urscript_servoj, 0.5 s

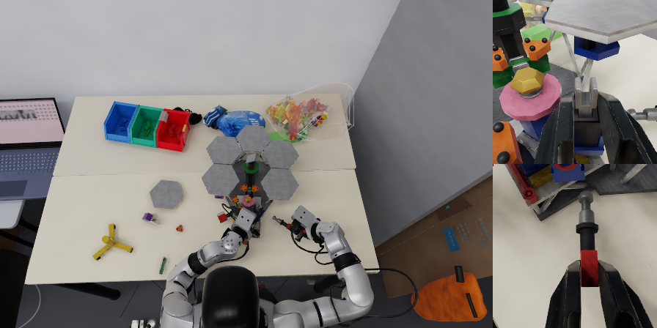R joints -35 -86 31 -4 58 33 47, 286 -189 88, 33 58 -74, 81 -58 -9, 12. L joints -46 15 -38 -19 -50 46 35, 336 -73 127, 81 -53 -26, -55 -83 -1, 16. Camera -16 -21 1102, 47 -2 -88, -1 -100 1
servoj([-0.6117, -1.4985, 0.5478, -0.0685, 1.0106, 0.5774, 0.8216]) # right
rq_move(218) # right
servoj([-0.8013, 0.2615, -0.6632, -0.3400, -0.8708, 0.7954, 0.6143]) # left
rq_move(205) # left

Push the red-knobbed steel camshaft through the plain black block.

servoj([-0.5792, -1.4753, 0.5181, -0.1213, 1.1146, 0.5844, 0.7534]) # right
rq_move(255) # right
rq_move(255) # left
